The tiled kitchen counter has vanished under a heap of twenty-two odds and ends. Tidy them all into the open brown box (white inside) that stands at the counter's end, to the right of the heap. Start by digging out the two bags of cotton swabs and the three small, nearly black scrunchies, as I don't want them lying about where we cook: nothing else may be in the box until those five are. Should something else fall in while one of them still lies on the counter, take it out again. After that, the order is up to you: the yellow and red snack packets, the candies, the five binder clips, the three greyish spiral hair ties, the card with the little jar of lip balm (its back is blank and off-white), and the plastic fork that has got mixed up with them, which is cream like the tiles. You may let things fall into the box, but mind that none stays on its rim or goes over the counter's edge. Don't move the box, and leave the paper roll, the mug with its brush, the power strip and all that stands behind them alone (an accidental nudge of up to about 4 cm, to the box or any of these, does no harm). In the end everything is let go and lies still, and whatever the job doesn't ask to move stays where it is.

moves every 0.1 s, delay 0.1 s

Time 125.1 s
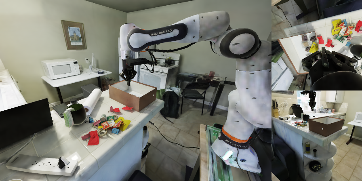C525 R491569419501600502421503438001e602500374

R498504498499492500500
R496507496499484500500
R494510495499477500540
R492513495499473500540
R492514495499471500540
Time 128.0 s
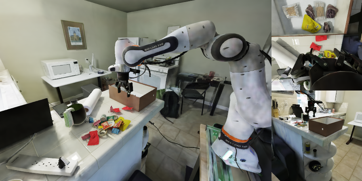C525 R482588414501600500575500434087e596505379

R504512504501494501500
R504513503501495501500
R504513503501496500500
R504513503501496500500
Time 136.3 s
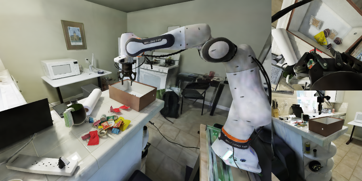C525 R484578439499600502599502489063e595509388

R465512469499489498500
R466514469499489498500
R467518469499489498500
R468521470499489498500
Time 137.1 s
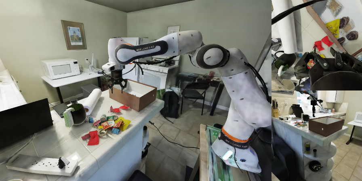C525 R469586419499600502599501511063e586517385

R479520490499495500500
R480519490499495500500
R480518491499496500500
R483514494500497501500
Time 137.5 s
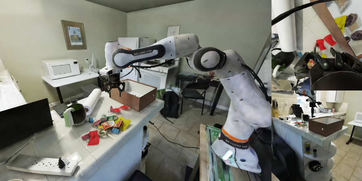C525 R466591416500600501599500516063e583520385

R483513495
R485512495500498501500
R486512495
R486513494499498500500
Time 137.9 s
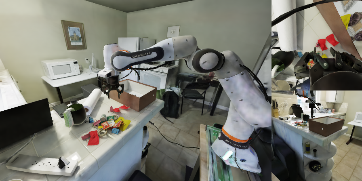C525 R464594414500600502598500518063e581521385

R486513494499498500500
R485513495500498501500
R486511496
R487508497
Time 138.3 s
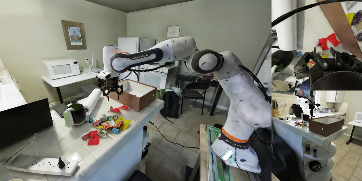C525 R463596413500600501598500520063e581522384

R489507498
R490506499
R490506499
R491506499
R491505499
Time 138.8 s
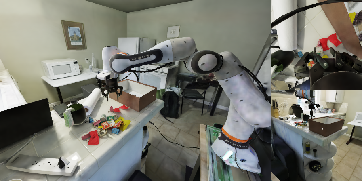C525 R462597413499600502598500520063e580523384

R492503500
R495500501
R498498501
R501498501
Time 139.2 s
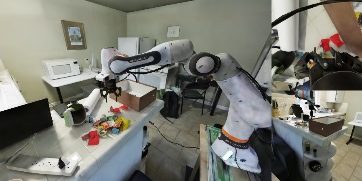C525 R460598412499600502598501520063e578526384

R502498500
R503499499
R504499499
R504500499
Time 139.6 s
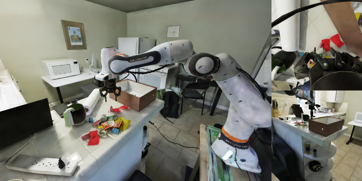C525 R459598413498600502598502520063e578526385

R504500499
R504500499
R503499500
R502499500
R502499500
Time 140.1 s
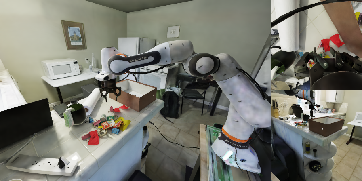C525 R460598412499600501598501520063e578526384

hold
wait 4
R500505498500504499484
R498512497500508499484
R497521496500509499487
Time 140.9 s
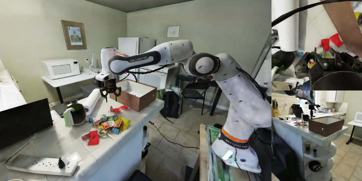C525 R460598412499600501598500520055e578526384

R495527495499508500500
R494530495499506500500
R493528497500505501500
R492525499500504502500
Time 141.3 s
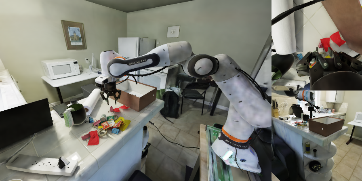C525 R461603411502600501599498515047e577527384

R492521499500504503500
R492518500500503503500
R492514500500503503500
R492514500500503503500
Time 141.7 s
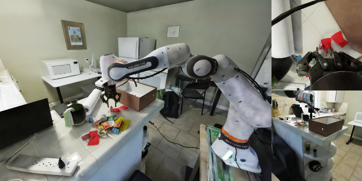C525 R461608411502600501599498514047e576529384

R492515500500503503500
R493515500500503503500
R493514500500503503460
R493512500500503503460
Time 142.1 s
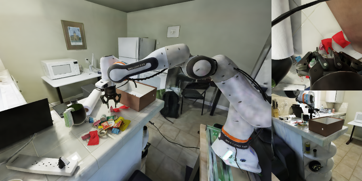C525 R460610411502600501599498514045e576529385

R493510500500503503460
R493508500500503503466
R493508500500503503475
R493508500500503503476
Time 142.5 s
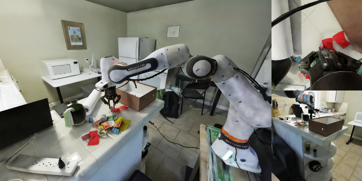C525 R460610411502600501599498514024e576529385

R495510500500503502478
R498511500500502501480
R499511499500501500481
R500511499500500500481
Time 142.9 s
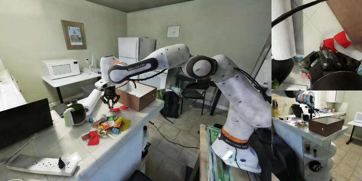C525 R459610411499600501599500512020e576529385

R500511499
R501511499
R501511499
R501511499
R501503499
R501495499
R501480499
R501465499
R502445499
R503429498
R505421499500498500490
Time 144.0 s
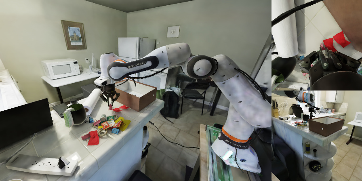C525 R458603412498600502599501511019e577528384

R506421501500497502490
R511432510500496502490
R516443519499495501490
R521458529499494499490
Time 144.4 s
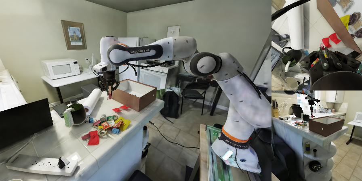C525 R458583414495600504599504512019e579525383

R524469535498494498490
R525476537498494498490
R525479536497494498490
R526482535497494498490
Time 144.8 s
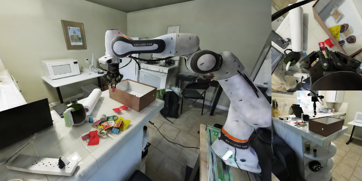C525 R464575425495600505599504515019e581523386

R527482534497494498490
R527486533497494498490
R527488532497494498490
R527493532496495498490
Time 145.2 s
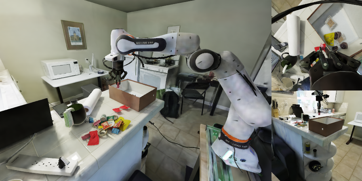C525 R470573438496600505598503518019e584522391

R527497531496495497490
R527502531496495497490
R526507530496494497490
R522511526496495497540
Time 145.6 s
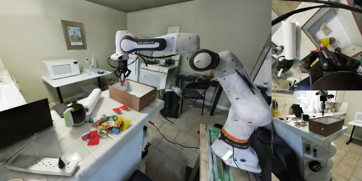C525 R477574449498600505598501520019e586522395

R519512522496495498540
R512506511496496499540
R507499503496497500534
R499495487497496500525
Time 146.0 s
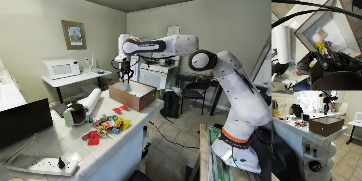C525 R482578457500600504598499522043e587523398

R495495475497496500516
R491496462498495500507
R489496453498495500500
R489496449498495500500
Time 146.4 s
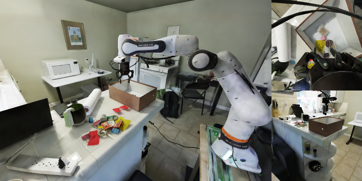C525 R480579452500600502597499525064e586523396

R490495448498496501500
R491497449499496501500
R492500451499496501500
R494505452499496500500
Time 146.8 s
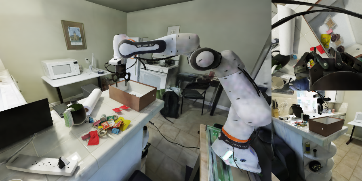C525 R474581437500600502595500530064e586520392

R494509454499496500500
R494515457500497500500
R495517461500497500500
R499512473
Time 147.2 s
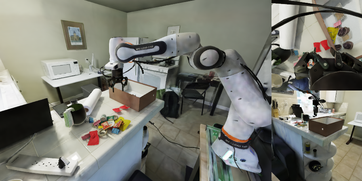C525 R470586424499600501594500534064e585519388

R501511479
R502509485501498500500
R502509486
R501507487
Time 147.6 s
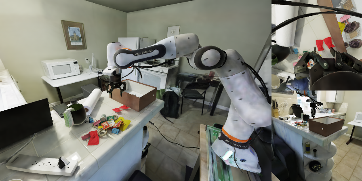C525 R468593417500600500594500535064e584519386

R502502490
R502500492
R502499494501499501500
R502499494
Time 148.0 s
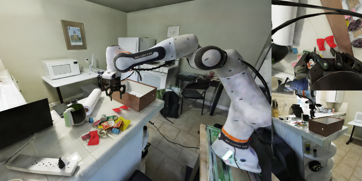C525 R468596415500600500593500536064e584519386

R502500494
R502499493
R501499493501499500500
R501498494
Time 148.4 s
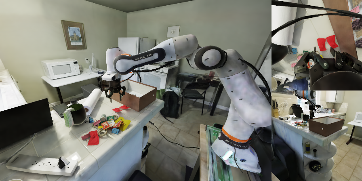C525 R467599413500600500593500537064e584519386

R501496496
R501494497
R501493498
R501493498
